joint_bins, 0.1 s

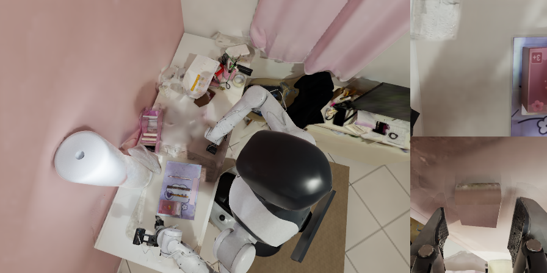R joints 7 -62 -41 -97 -25 -17 69, 356 -225 20, 5 -34 -94, 99 13 0, 55. L joints 114 -56 -114 -131 55 34 -74, 309 457 150, 47 27 -84, 47 -88 -2, 119. Camera 202 148 1249, 17 -24 -96, -80 -60 0

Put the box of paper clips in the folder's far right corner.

128 128 128 128 128 128 128 32 128 128 128 128 128 128 128 253
